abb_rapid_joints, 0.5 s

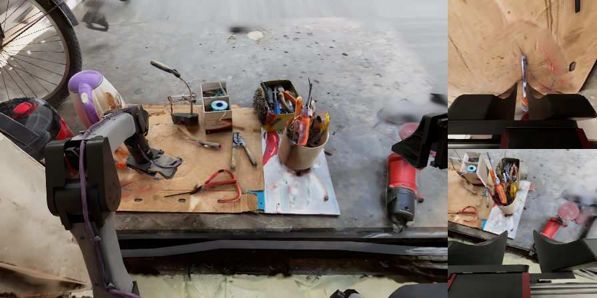R joints -44 80 88 -59 -48 -40, 305 -372 295, 83 24 -51, 26 -97 -3, 59. L joints 5 124 94 -62 2 117, 413 294 16, -3 -4 -100, -93 36 2, 20. Camera -8 3 700, 59 3 -80, 1 -100 -2
T_ROB_R: MoveAbsJ [-44.4,79.9,88.2,-58.6,-48.2,-39.9], vmax, fine, tool0;
T_ROB_R: g_MoveTo 59.1;
T_ROB_L: MoveAbsJ [5.3,124.2,94.2,-62.0,2.2,116.5], vmax, fine, tool0;
T_ROB_L: g_MoveTo 19.9;

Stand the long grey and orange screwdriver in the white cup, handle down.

T_ROB_R: g_MoveTo 60.1;
T_ROB_L: MoveAbsJ [5.7,123.8,91.8,-60.8,3.3,116.5], vmax, fine, tool0;
T_ROB_L: g_MoveTo 16.6;
